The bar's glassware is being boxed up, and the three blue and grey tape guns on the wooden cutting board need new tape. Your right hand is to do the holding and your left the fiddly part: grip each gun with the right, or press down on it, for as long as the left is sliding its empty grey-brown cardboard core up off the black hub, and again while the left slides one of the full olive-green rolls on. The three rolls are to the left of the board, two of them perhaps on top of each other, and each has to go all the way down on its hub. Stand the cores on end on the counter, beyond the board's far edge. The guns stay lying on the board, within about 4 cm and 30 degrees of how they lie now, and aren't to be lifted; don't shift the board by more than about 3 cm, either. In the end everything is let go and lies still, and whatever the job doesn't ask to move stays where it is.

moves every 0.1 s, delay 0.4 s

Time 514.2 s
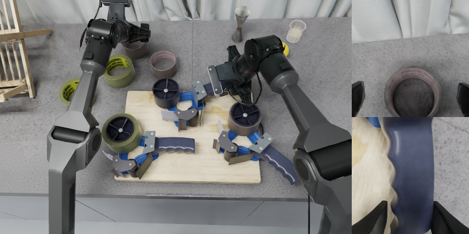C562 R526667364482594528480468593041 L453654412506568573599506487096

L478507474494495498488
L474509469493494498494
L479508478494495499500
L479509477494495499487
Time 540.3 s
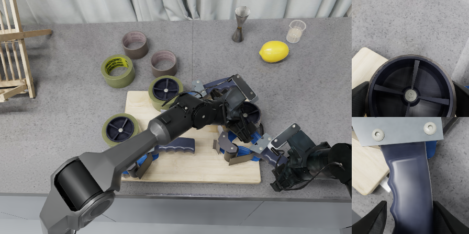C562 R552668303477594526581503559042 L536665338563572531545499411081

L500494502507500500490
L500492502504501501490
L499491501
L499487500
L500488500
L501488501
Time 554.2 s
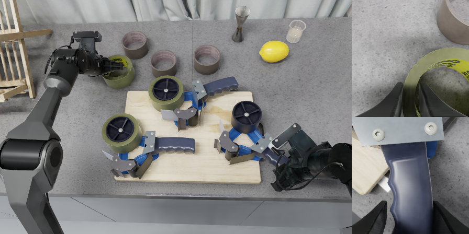C562 R553668303478594527581502558042 L432669389504583556600500492015

L500483498
L500496499
hold
L500498500
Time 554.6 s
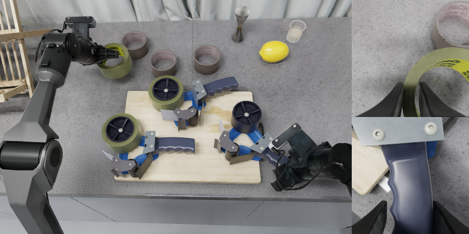C562 R553668303478594527581502558042 L432658390504582557600500492015

L500498501
L500498501
L500498500
hold
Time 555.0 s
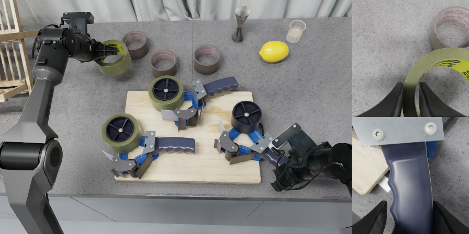C562 R553668303478594527581502558042 L432654389504582557600500492015

hold
L518486493501504500490
L536474486501508499490
L545471481502510499490
L548472480503511499490
L546478481502510499490
L530489487500507499490
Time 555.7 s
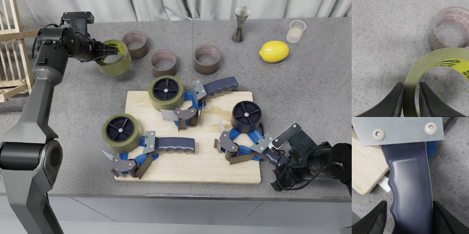C562 R553668303478594527581502558042 L433653388505582556600500491015

L531497486500507499490
L535499485501507499490
L542499483502509499490
L533498489502507499490
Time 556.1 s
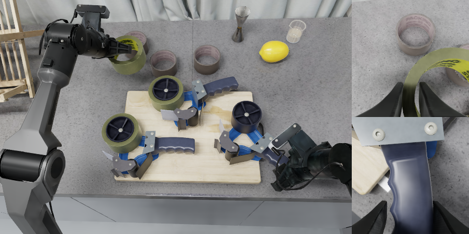C562 R553668303478594527581502558042 L447643383512581558598500480015

L532498490502506499490
L535499488502507499490
L541500485502508499490
L532500489502506499490
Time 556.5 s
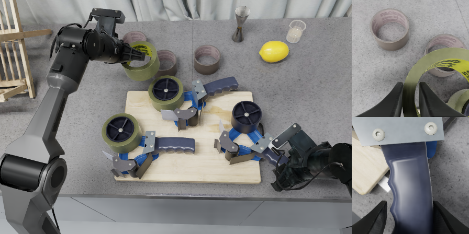C562 R553668303478594527581502558042 L458643377517581556596499472015

L531500489503506499490
L534500488503507499490
L540500486503508500490
L531500490502506500490
